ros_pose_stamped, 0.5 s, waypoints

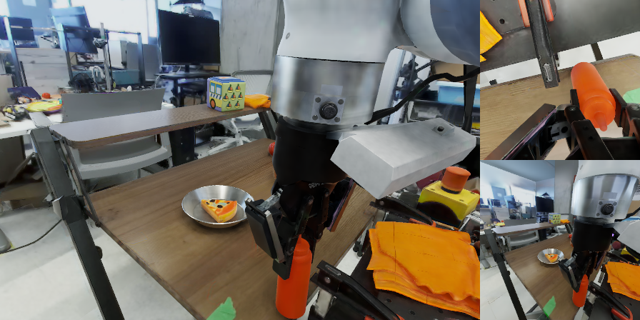R 372 189 73, 0 0 -100, 19 98 0, 36. Camera 262 423 293, 61 -70 -38, -74 -67 6
pose: {position: {x: 0.3723, y: 0.1893, z: 0.0725}, orientation: {x: 0.098, y: 0.995, z: 0.000, w: 0.000}}
gripper: {position: 0.0356}

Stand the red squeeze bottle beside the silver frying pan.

pose: {position: {x: 0.3874, y: 0.1904, z: 0.1084}, orientation: {x: 0.099, y: 0.995, z: 0.000, w: -0.001}}
gripper: {position: 0.0001}
